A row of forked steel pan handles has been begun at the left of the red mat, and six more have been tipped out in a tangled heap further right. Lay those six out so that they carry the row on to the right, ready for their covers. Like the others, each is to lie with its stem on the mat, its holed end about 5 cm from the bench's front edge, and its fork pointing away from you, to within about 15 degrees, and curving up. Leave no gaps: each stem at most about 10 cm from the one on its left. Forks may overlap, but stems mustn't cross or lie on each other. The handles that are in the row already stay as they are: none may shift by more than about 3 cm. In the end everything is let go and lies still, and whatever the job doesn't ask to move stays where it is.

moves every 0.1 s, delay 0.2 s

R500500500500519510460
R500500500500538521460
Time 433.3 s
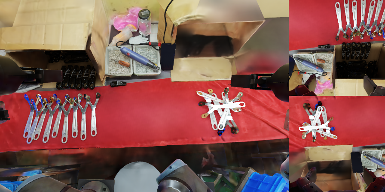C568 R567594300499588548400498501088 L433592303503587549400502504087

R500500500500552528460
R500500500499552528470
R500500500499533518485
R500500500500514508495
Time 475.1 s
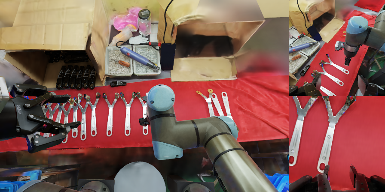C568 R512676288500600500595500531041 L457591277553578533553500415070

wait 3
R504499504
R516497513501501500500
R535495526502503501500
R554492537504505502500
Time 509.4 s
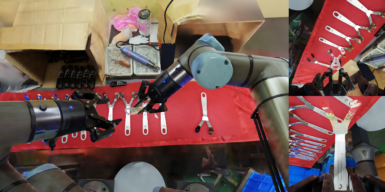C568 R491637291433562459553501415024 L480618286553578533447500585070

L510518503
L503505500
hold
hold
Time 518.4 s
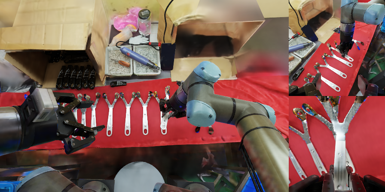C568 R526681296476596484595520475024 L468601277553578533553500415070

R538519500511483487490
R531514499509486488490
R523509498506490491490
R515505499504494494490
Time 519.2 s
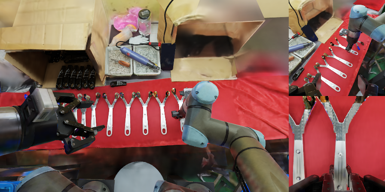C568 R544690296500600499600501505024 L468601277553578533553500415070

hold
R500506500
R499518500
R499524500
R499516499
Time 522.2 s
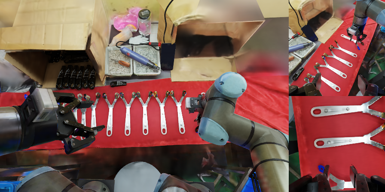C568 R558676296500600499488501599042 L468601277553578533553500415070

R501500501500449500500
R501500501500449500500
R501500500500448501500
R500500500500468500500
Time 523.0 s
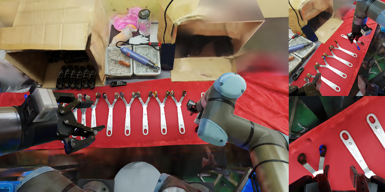C568 R558676296500600499413501549042 L468601277553578533553500415070

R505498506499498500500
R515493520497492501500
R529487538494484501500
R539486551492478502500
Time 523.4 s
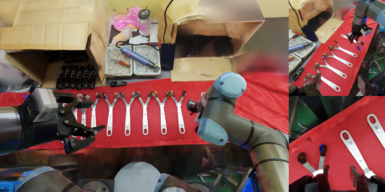C568 R559675298500600498411501546042 L468601277553578533553500415070

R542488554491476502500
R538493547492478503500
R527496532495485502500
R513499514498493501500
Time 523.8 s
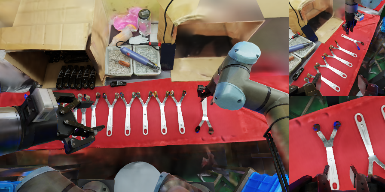C568 R574670318499599486401502517042 L468601277553578533553500415070

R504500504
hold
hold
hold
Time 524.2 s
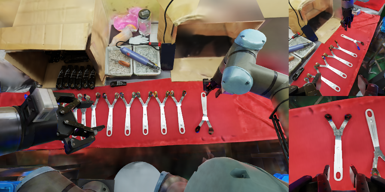C568 R576670320499599485401501513042 L468601277553578533553500415070

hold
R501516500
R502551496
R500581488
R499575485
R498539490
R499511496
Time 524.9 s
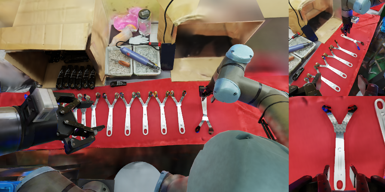C568 R576692318499599486401501513042 L468601277553578533553500415070

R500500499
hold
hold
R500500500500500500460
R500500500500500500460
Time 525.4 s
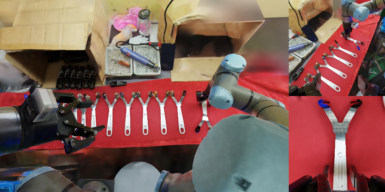C568 R576695317499599485401501513042 L468601277553578533553500415070

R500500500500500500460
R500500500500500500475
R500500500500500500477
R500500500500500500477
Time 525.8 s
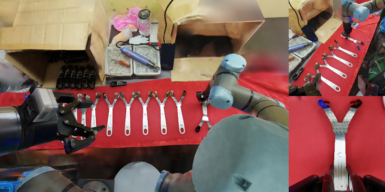C568 R576695317499599485401501513024 L468601277553578533553500415070

R500492500500500500477
R500485500
R500471501
R500464501
R500450501
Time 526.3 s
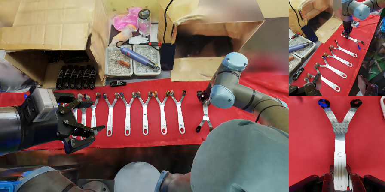C568 R576691317499599485401501513024 L468601277553578533553500415070

R500443501
R500460501501480503490
R500483501501460506490
R500500500500446508490
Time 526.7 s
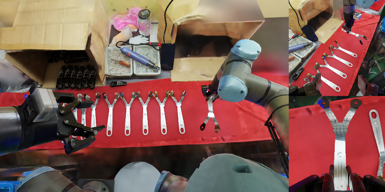C568 R576673317499599486400499500024 L468601277553578533553500415070

R500500500500447508490
R500500500500447508490
R500500501501446508490
R500500501501446508490
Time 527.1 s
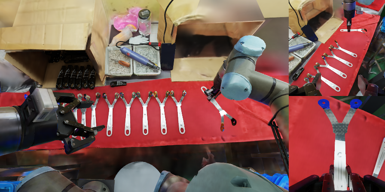C568 R576673317499599485423490436024 L468601277553578533553500415070

R500500501501447508490
R500500500500467505490
R500500500500486502490
hold
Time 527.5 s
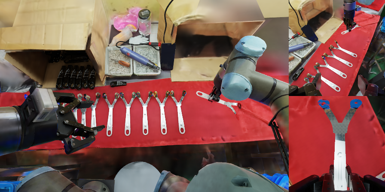C568 R576673317499599485469486406024 L468601277553578533553500415070

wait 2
R494499500500498502490
R476496498499493507490
R449492495498485515490
R424485490497478522490
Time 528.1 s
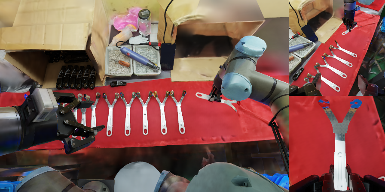C568 R574673316497599485472484405024 L468601277553578533553500415070

R406477484497474528490
R396468477498472532490
R391459470499473535490
R393452466500475535490
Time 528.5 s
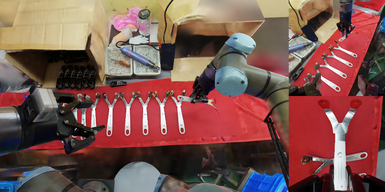C568 R542665311471593476508477403024 L468601277553578533553500415070

R400447464501478534490
R413447466502482531490
R428452469502486527490
R446461476502490520490
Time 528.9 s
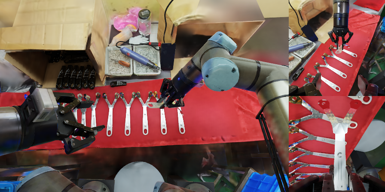C568 R506647298443573463544489411024 L468601277553578533553500415070

R467475485501494513490
R486488494501498505490
R496497499
hold
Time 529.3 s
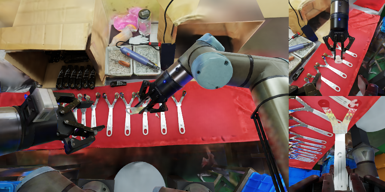C568 R491637291433562459553500415024 L468601277553578533553500415070

hold
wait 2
L504505504
L514520514
L528540524
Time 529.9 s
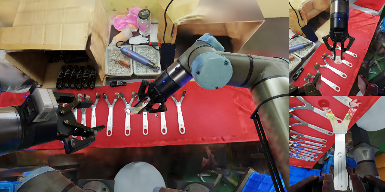C568 R491637291433562459552500415024 L468601277553578533553500415070

L538555527
L541559523
L535553516
L523538508
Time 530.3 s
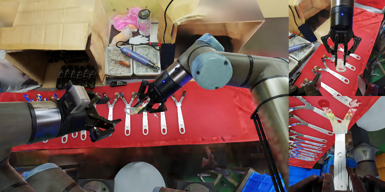C568 R491637291433562459552500415024 L480618286553578533553500415070

L510518503
L503505501
hold
hold
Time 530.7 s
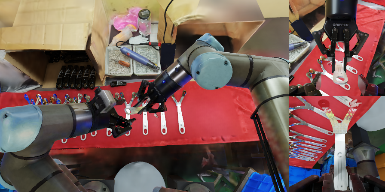C568 R491637291433562459552500415024 L486627288553578533553500415070

hold
L500499500500500500460
L500499500500500500460
L500500500500500500460
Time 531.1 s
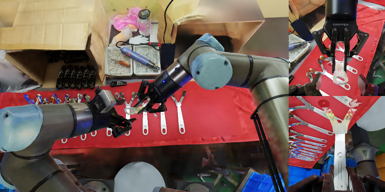C568 R491637291433562459552500415024 L486627288553578533553500415070

L500500500500500500460
L500500500500500500463
L500500500500500500470
L500500500500500501473
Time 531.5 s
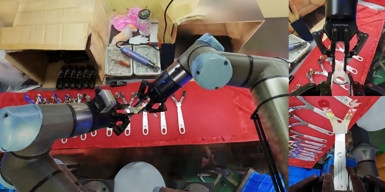C568 R491637291433562459552500415024 L486627288553578532553500415027

L500500500500500500473
L499500500500500500473
hold
hold
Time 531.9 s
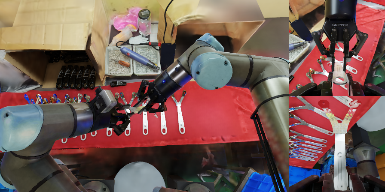C568 R491637291433562459552500415024 L486627288553578532552499415027

hold
hold
R501500499500500500532
R501500500499500500532
R501500500499500500532
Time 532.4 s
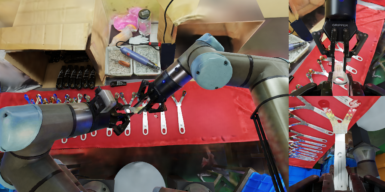C568 R491637291433562459552500415024 L486627288553578532552500415027

R500500501500500500523
R500501500501500500511 L500501500496494498490
R499501499 L500501500493489496490
R498501499 L500501500490484494490
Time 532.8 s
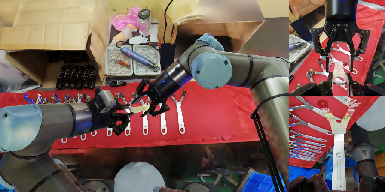C568 R491637291433562459552500415055 L486627288553578533554499416027

R498501499 L500500500490485494490
R498502499 L501500500489484493490
R498502498 L501500500489485493490
R498501499 L501500500492489495490
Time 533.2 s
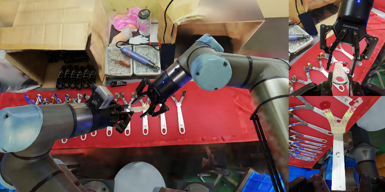C568 R491637291433562459552500415055 L486627288553578533568484429027

L500500500484477491490
L500499500476464485490
L500499500468452480490
L500500500468452480490
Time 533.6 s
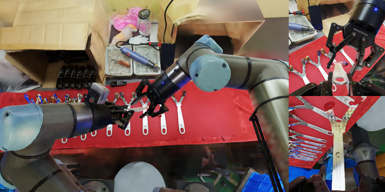C568 R490637290433562459552500415055 L486627288553579533582463457027

L500500499467452480490
L500500499467452480490
L501500500467452480490
L501499500468452480490
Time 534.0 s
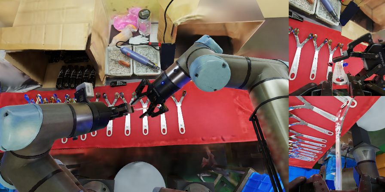C568 R490637290433562459552500415055 L486627288553578533573439529027

L501499500468452480490
L500499500468452480490
L500500500467452480490
L500501500467452480490
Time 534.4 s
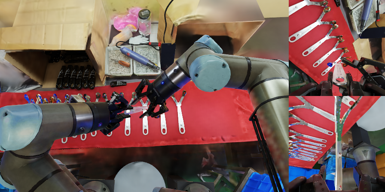C568 R490637290433562459552500415055 L486627288553578533522450584027

L501500500467452480490
L501500500468452480490
L500500500480470487490
L500500500492488495490
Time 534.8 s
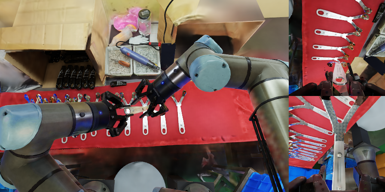C568 R490637290433562459552500415055 L486627288553578533457491590027

hold
hold
hold
hold
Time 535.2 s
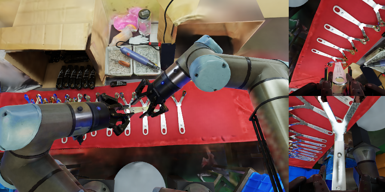C568 R490637291433562459552500415055 L486627288553578533448500585027

R500500500499500500460
R500500500499500500460
R500500500500500500460
R500500500500500500461
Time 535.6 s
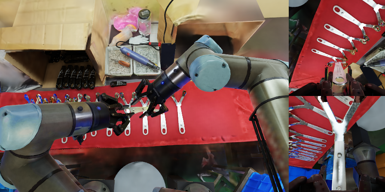C568 R490638291433562459552499415039 L486627288553578533448500585027

R500500499500500500476
R500500499500500500476
R500500499500500500476
hold
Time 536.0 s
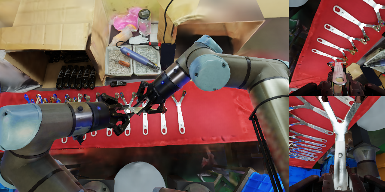C568 R490638291433562459552500415024 L486627288553578533448500585027

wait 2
L500500500500499500540
L500500500500500500540
L500500500500500500540
L500500500500500500534
L488482493500499499521
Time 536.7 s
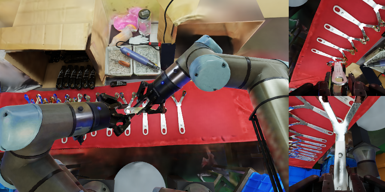C568 R490638290433562459552500415024 L486627288553579533448500585049

L476465486500500500509
L467451480
L468452480
L467451479
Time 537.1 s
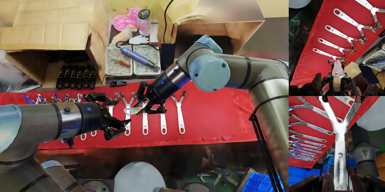C568 R490638290433562459552500415024 L478615283553579532448500585070

L467451479
L479469487
L492487495
hold
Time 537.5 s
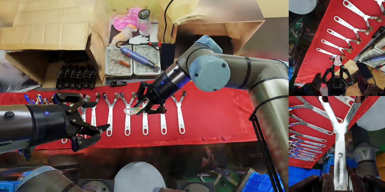C568 R490638290433562459552500415024 L468600277553578533448500585070

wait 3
R502503501501499500490
R509511503505497500490
R520523507511493499490
R532535510517490497490
R541543513522486496490
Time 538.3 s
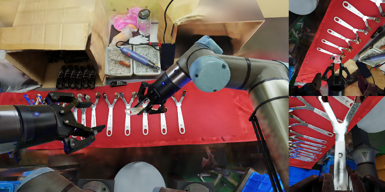C568 R493641291435565460555505417024 L468600277553579533448500585070

R550550514524484495490
R557553514526481493490
R564555513526479490490
R569554511526477488490
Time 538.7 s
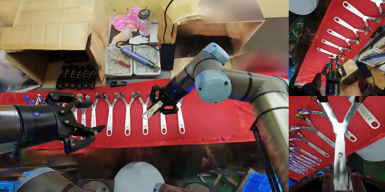C568 R510658296446579470571523434024 L468600277553579533448500585070

R572551509525476486490
R572546506522476485490
R570539503519477484490
R567532500515479483490
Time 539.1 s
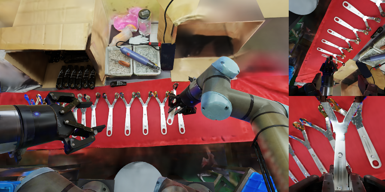C568 R539679300470595487592525471024 L468600277553579533448500585070

R561526496512481483490
R553520494509483484490
R544514493506486487490
R533509494504490490490
